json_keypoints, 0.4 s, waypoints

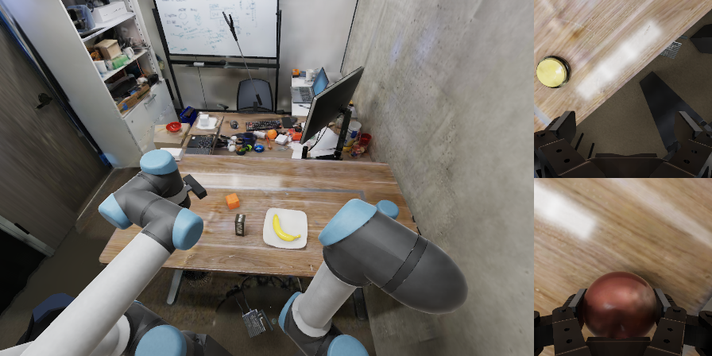R 420 -439 38, 0 0 -100, 51 -86 -1, 53. L 332 249 317, -1 1 -100, -68 -73 0, 85. Camera -49 -33 979, 68 3 -74, 5 -100 1
{"right": {"points": [420.9, -439.4, 158.1, 401.5, -407.5, 38.3, 439.1, -470.5, 37.9]}, "left": {"points": [332.9, 248.3, 437.2, 296.1, 210.5, 317.4, 367.5, 287.4, 317.1]}}

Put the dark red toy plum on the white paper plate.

{"right": {"points": [421.1, -440.2, 191.8, 413.0, -425.6, 71.7, 430.6, -454.5, 71.8]}, "left": {"points": [332.9, 248.4, 437.2, 296.1, 210.5, 317.3, 367.5, 287.4, 317.1]}}
